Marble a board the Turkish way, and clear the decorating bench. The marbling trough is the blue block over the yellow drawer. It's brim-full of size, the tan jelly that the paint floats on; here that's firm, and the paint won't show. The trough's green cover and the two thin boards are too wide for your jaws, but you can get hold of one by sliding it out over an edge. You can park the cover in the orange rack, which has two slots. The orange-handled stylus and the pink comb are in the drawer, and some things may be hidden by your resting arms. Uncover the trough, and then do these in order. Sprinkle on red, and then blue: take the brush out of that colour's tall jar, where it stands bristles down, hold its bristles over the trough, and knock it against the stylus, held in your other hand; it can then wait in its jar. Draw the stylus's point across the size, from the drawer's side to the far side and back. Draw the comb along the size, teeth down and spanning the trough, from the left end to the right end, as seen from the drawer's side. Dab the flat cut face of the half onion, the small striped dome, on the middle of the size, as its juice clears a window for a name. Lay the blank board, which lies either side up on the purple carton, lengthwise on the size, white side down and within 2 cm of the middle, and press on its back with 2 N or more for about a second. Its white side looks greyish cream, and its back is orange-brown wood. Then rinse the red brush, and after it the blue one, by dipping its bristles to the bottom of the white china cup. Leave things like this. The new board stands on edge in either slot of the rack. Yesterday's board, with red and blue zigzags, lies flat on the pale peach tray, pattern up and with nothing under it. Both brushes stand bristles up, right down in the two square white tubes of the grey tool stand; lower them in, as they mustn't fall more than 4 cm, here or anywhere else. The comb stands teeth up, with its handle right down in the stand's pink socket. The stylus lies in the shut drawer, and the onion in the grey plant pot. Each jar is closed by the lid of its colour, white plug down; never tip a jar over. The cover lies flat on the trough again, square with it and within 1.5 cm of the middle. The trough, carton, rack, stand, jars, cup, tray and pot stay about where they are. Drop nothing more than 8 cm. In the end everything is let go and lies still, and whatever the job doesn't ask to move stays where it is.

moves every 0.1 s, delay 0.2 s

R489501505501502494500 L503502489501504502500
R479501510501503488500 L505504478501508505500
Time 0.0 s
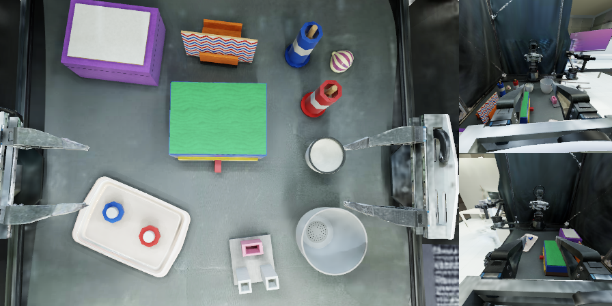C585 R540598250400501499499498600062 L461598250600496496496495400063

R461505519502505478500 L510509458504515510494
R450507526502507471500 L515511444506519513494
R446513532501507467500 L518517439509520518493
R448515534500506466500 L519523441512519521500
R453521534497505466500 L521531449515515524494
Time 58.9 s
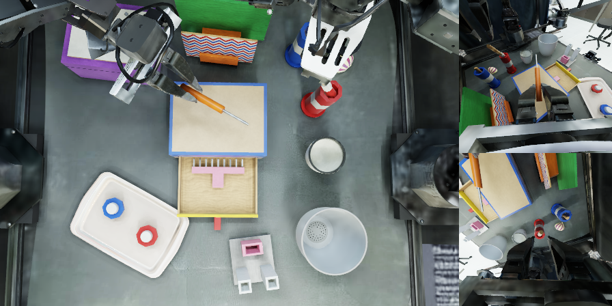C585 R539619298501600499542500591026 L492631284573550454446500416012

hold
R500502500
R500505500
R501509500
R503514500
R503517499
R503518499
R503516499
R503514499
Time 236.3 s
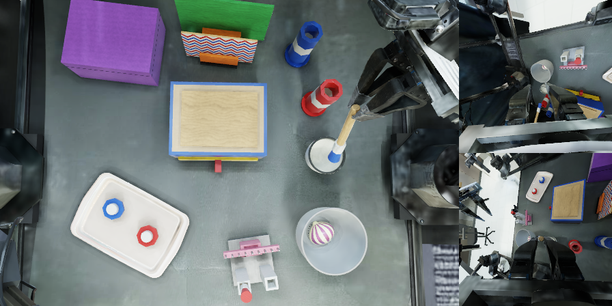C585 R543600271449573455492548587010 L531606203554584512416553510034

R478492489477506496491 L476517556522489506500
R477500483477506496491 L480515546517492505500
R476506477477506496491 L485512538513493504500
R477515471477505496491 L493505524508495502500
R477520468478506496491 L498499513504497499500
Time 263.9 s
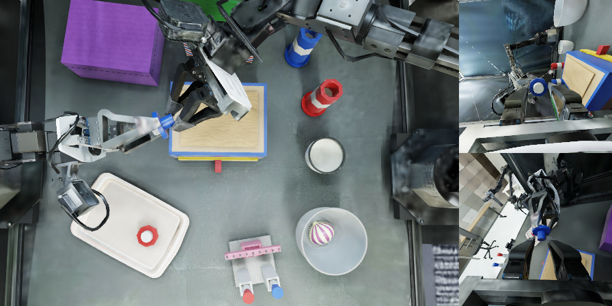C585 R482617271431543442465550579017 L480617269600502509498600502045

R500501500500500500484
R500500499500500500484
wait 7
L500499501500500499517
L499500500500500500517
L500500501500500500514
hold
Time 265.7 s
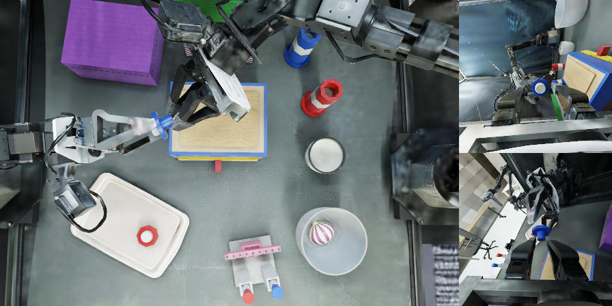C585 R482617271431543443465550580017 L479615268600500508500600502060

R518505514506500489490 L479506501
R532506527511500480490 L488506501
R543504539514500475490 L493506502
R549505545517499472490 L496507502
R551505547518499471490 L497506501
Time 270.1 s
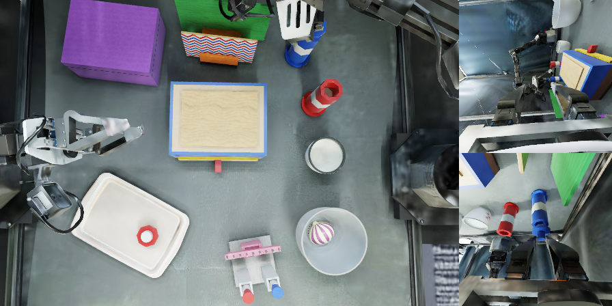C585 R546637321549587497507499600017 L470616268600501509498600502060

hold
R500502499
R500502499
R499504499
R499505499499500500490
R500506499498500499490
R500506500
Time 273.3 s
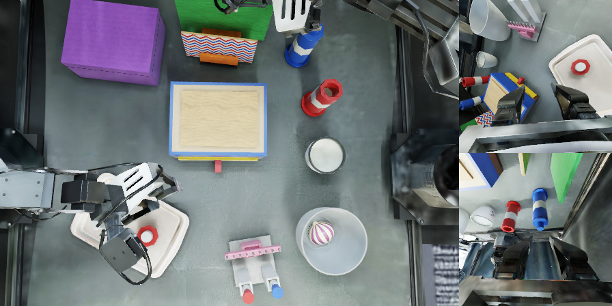C585 R544632321551586494509501600035 L476652239551585486423539450060

R497498499 L471515460490504522500
R497497499 L476510470493503517500
R497498499 L488503484496501509500
R498499499 L497499492498501504500
L502496497
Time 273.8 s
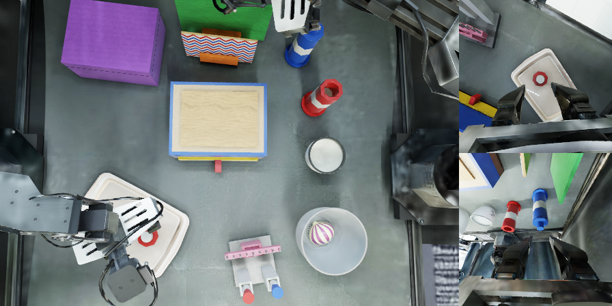C585 R543632320551586495508501600035 L462662221516594471413500451060

L504496499
L505495499
L504496499
L503497500
L503498500
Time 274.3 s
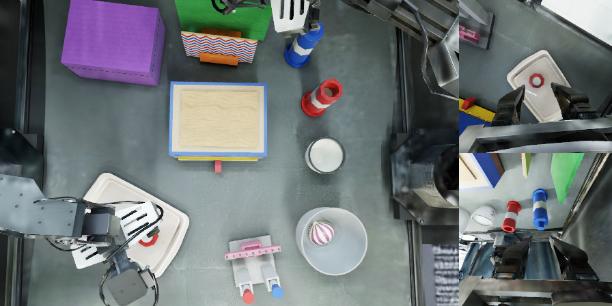C585 R543632320551586495508501600035 L462662220515594470413498452060

hold
hold
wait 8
R498497491497505502500 L500503499500499499500
R496495481495510505500 L499508499500498499500
R492490466491520508500 L500514498500497499500
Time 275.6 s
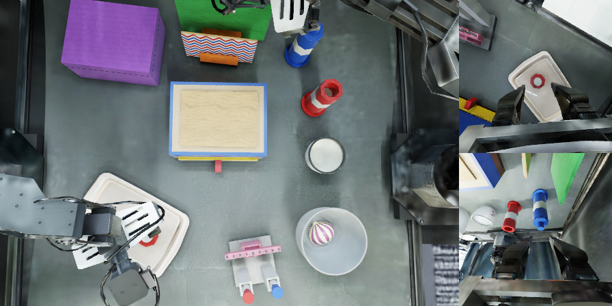C585 R543632320551586494508501600035 L463661220516594470413499451060

R491485456489527510500 L497522497
R491482451486531510500 L496524496
R491482451485532509500 L495523495
R491483453484532506500 L495517496
R490483453483532504500 L494511497
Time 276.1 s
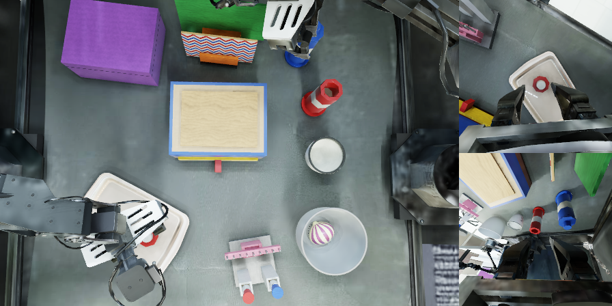C585 R538628301532587464545520587035 L465667220519593470414501448060

R490484454482531502500 L493507498
R490484455482531501500 L493505497
R490484457481531499500 L494505498
R490483457480531498500 L493505498
R490484459478530496500 L493505498501500502461
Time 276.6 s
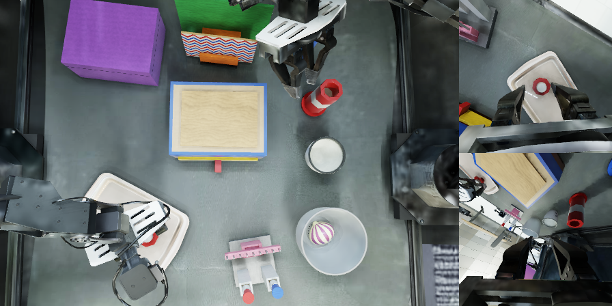C585 R533623283509576436576536554035 L465669220519593470415501448060

R490484459478529495500 L494504498501500501461
R490485461477529494500 L497502499501500501474
R490485461477528493500 L499501500500500500478
R491487469480523494500 L498501500500500501478
R493490476483517495500 L497502500500500501478
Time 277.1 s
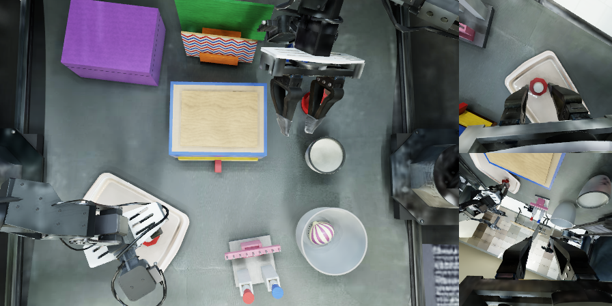C585 R529617265482553417593538504035 L464669219518594471414501448044

R495495486490510497500 L501495499500500499490
R498497493495505499500 L503489498
R499499497497502500500 L506475498500500498490
L508462498500500496490
L520456504507500494490
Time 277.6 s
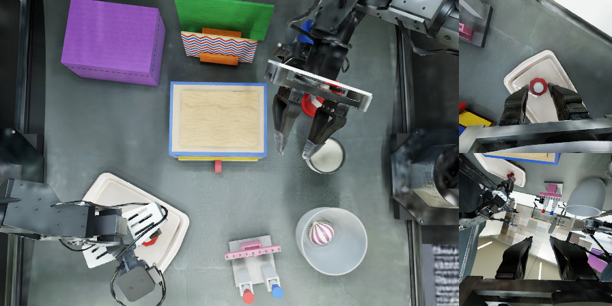C585 R527614258469540414593531481035 L464669219517594471414500448044

L528457509514500494490
L540459515523501493490
L548459519529502492490
L552461522533502492490
L553461524534501492490
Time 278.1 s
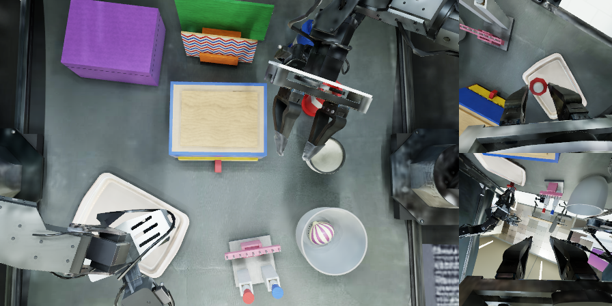C585 R527614257468539413593531480035 L472654223522597490415514449044

L554460523534501491490
L554459524533500491490
L553458525533499491490
L552457524533499491490
L552456523534499491490
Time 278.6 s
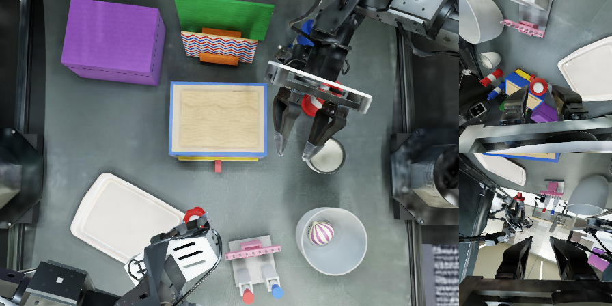C585 R527614257468538413593531479035 L495639234531586542417545468044

L552456523534499491490
L551454522533500491490
L550453522533500490490
L540459519527499491490
L531464517521499492490
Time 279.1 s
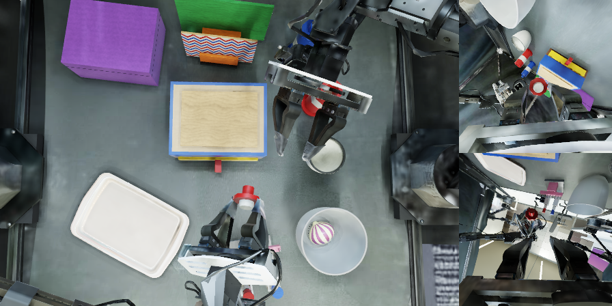C585 R527614257468538413593531479035 L517625242537552577421561497044

L518473514511498494490
L509479511505498495490
L504483509502498495490
L502485507501499496490
L502485507500498496490
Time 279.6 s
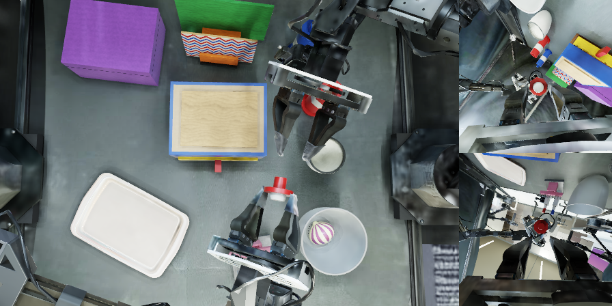C585 R527614257468538413593531479035 L524620245539536585423563509044

L501485507500498496490
L501487506500499497490
L500491504
L500492501
L500492500
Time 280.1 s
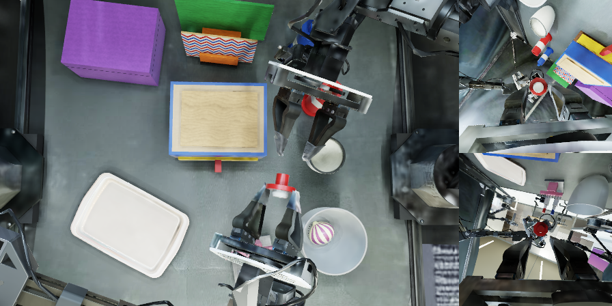C585 R527614257468538413593531479035 L524618246539535585424564509044

L500494500
L500497500
hold
hold
hold
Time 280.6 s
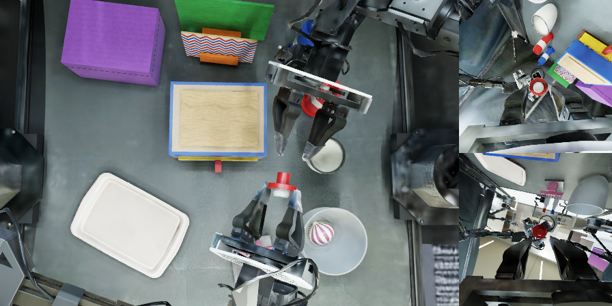C585 R527614257468538413593531479035 L524616246539534585425566508044

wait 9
R498501498502498500500
R496502495503497499500
R493504489503496499500
R491506484503495499500
R492507484502496500500
R493507485
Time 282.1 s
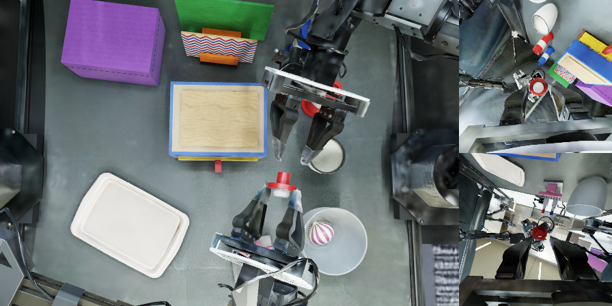C585 R526615255471541414594531483035 L524616246539534585425566508044

R495506491
R498506494
R498503497
R499503498
R499502498
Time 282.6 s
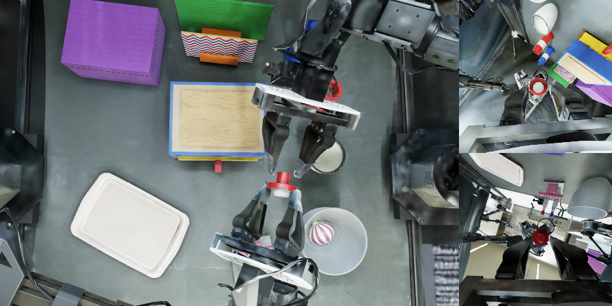C585 R524616251472543414594531485035 L524616246539534585425566508044

R499502498
R499502498500500500465
R500502498499500500465
R500501500500500500479
R500500500500500500484
R500500500500500500484
